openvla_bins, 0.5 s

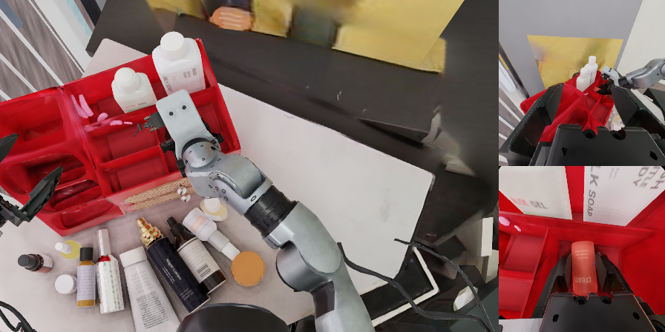R -110 -67 845, -33 -45 83, 90 -42 13, 33. L -275 -11 663, 59 -76 28, 81 56 -17, 71. Camera 952, 0 -26 -97

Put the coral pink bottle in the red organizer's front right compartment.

128 128 128 128 128 128 0 128 128 128 128 128 128 221
